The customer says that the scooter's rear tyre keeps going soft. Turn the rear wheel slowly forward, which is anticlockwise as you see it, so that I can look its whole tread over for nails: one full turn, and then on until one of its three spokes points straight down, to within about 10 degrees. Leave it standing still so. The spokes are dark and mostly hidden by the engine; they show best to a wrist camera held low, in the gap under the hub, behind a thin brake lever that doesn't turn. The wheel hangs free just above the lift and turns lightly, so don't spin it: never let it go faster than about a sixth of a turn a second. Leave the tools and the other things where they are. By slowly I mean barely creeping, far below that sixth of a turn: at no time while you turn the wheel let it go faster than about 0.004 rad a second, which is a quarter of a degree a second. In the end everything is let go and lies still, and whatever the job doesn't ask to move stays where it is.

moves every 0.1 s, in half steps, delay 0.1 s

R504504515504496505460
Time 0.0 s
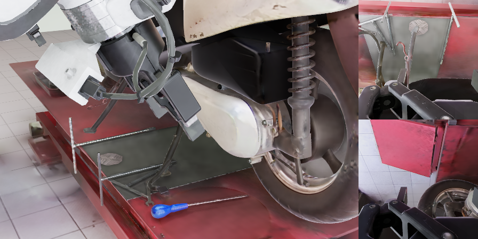C521 R508560395543586525450500586089e370521333 L410566561540589523449501586088e288522474

R507508529508494510460
R513512545513490516460
R518512556517488521460
R528510565519486522460
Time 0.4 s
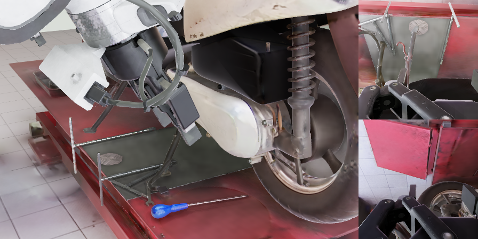C521 R508563399537588530448493585056e375517332 L410566561540589523449501586088e288522474

R535508570520486523460
R543512575522486525460
R549514581526486525464
R556518584526488525474
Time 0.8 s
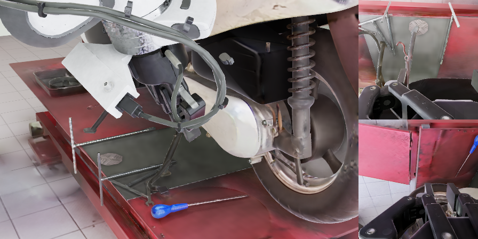C521 R511566409524588542445477580017e387510330 L410566561540589523449501586088e288522474

R562522586529488525484
R555516569521492519493
R559518567522494517500
R562520569523496516500
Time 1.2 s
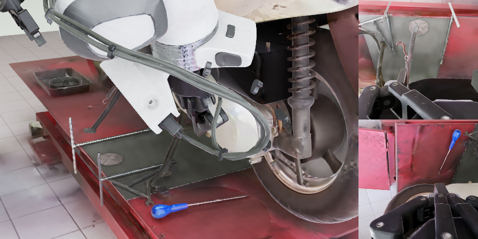C521 R516570418513584552446462575000e401503331 L410566561540589523449501586088e288522474

R563520567524496514500
R569528566523498513500
R573532567524500511500
R578536567524502511500
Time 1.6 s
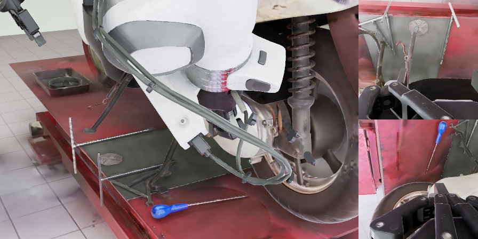C521 R524575429504577564451446568000e416498337 L410566561540589523449501586088e288522474

R563526550517500507500
R566530545515502506500
R569534547517504504500
R576540552520506506500
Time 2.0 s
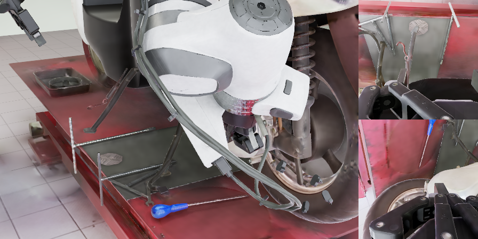C521 R530580435501571570455438564000e427495343 L410566561540589523449501586088e288522474

R566536542515506503500
R570544540513506502500
R568546542513506502500
R574552543515508503500
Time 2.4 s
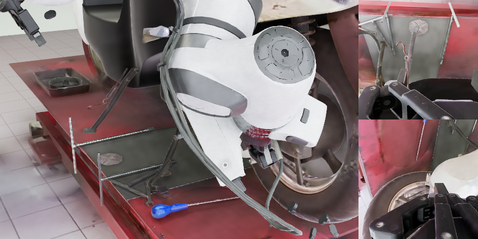C521 R539588441502564577461429559000e437495356 L410566561540589523449501586088e288522474

R564546534511506502500
R567552533509506501500
R568556532512508501500
R572564532513510499500
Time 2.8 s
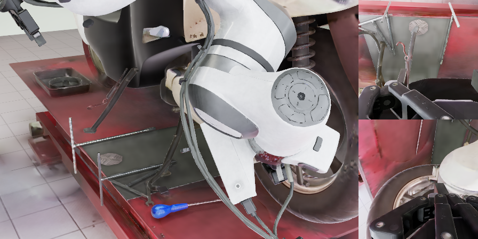C521 R546596446504559581467424556000e444496371 L410566561540589523449501586088e288522474

R559552523508506498500
R561558517508506498500
R564558519510508500500
R564560519511510498500
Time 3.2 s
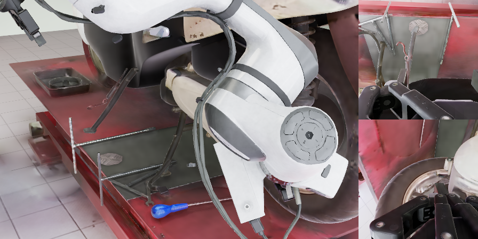C521 R553605449508555583471422555000e451501384 L410566561540589523449501586088e288522474

R564572517511512498500
R564578517508512498500
R554564513508510498500
R551560510507508497500
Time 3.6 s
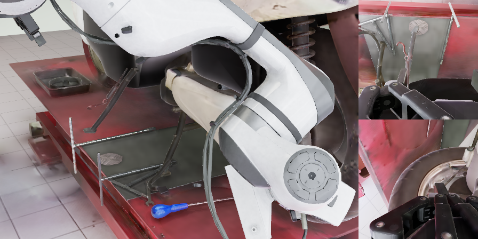C521 R559615450513552584475420554000e457507393 L410566561540589523449501586088e288522474

R547550510507508497500
R542544509508508496500
R535530509508506496500
R529524507506504495500
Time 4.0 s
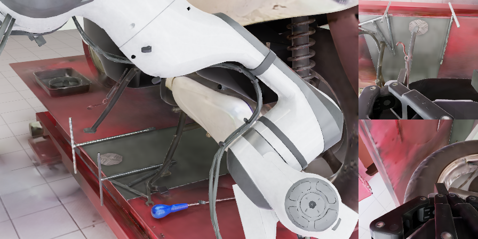C521 R564624451517551584478419554000e463513398 L410566561540589523449501586088e288522474

R527518506505504496500
R525514505505504496500
R523510506505502496500
R523510506506502495500
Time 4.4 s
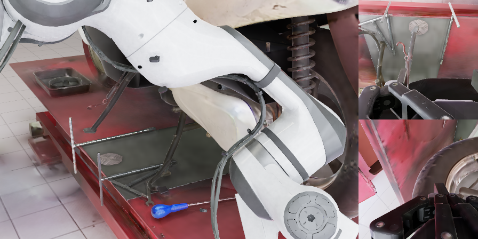C521 R566629451519551584480419554000e465516401 L410566561540589523449501586088e288522474

R523510506506502495500
R521510505508502496500
R518508505505502496500
R517502504505502496500
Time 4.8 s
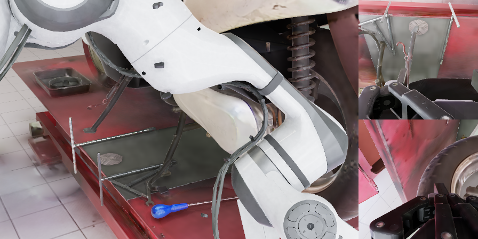C521 R567632451520551584480418554000e467518402 L410566561540589523449501586088e288522474

R515496506505500496500
R513492506506500495500
R513490506506500495500
R511490505505500496500
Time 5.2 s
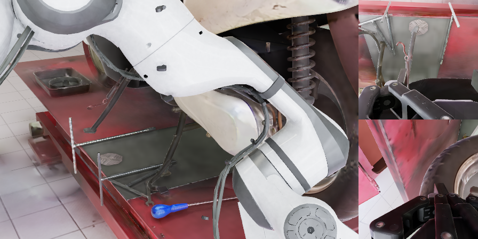C521 R568633451521551584481418554000e467518402 L410566561540589523449501586088e288522474

R511490505505500496500
R509492504
R506494502
R503498502
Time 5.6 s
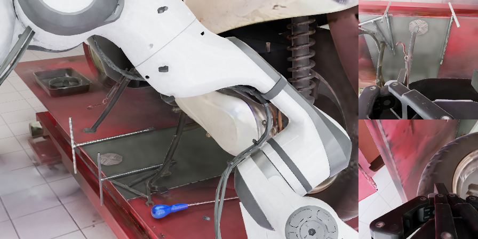C521 R569632452521548585479417552000e468519402 L410566561540589523449501586088e288522474

R502498501
R499500502
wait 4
R498510518
R497520537
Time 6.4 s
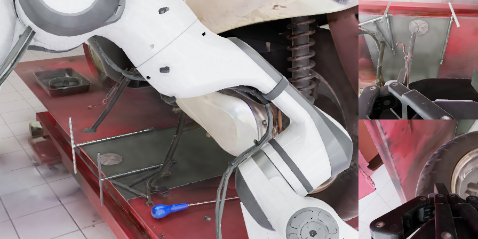C521 R570631452522548585479417552000e468519402 L410566561540589523449501586088e288522474

R496528553
R498536559
R502532543
R505530539494502498500
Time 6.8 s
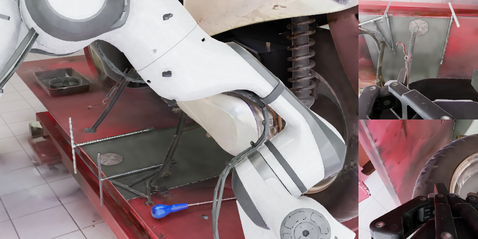C521 R568634459521546586479416550000e469521404 L410566561540589523449501586088e288522474

R505526535494502498500
R505524535494502498500
R505520525494502498500
R504518522494502498500
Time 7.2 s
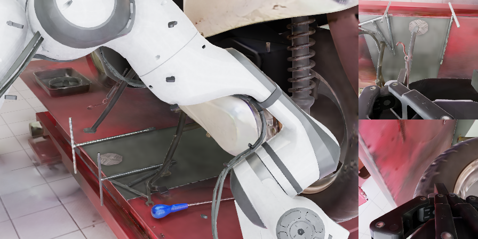C521 R568637465520546586479416550000e470524406 L410566561540589523449501586088e288522474

R504518519494502498500
R504516519494502498500
R502516518494502498500
R502516518494502498500
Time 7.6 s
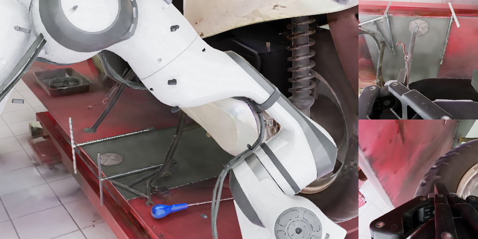C521 R568639468520546586479416550000e470525408 L410566561540589523449501586088e288522474

R502516518494502498500
R502516516494502498500
R503512509494502498500
R504510505494502498500
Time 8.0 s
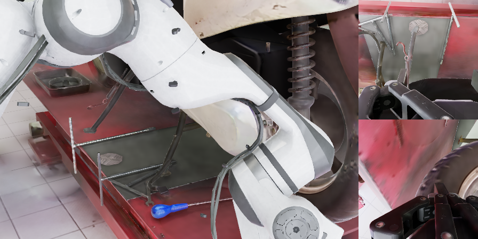C521 R568640470520546586479416550000e470526408 L410566561540589523449501586088e288522474

R503508502494502498500
R503506502494502498500
R503506502494502498500
R502506501
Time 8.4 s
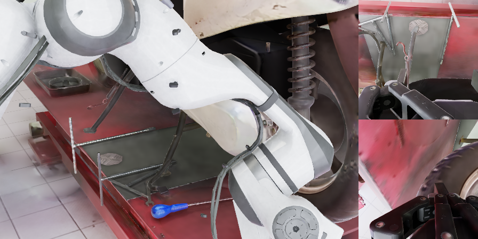C521 R568640470521547586479417551000e470526409 L410566561540589523449501586088e288522474

R501504503
hold
hold
hold
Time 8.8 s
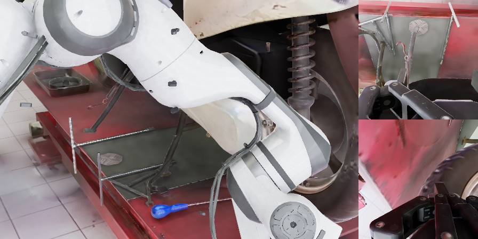C521 R568641471521548585478417552000e470527409 L410566561540589523449501586088e288522474

R502498497
hold
hold
hold
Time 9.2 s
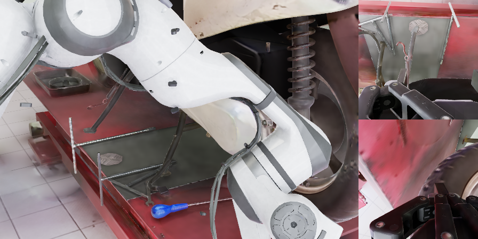C521 R569641470522548585478418552000e470527409 L410566561540589523449501586088e288522474

R497500501501500503500
R500500500
hold
R501500498500500500500
R501500498502500501500
R501500498501502503500
R503500499
R503498499500500500500
hold
R503498499501500503500
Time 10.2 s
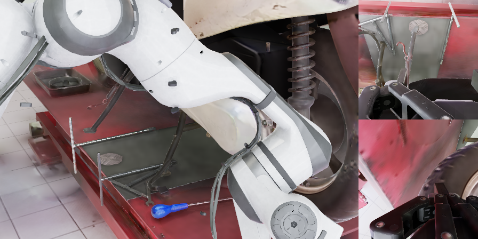C521 R569641470522548585479418552000e470527410 L410566561540589523449501586088e288522474

R503500499500500500500
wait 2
R502500497502500501500
hold
R504498498501498498500
R504498498500498500500
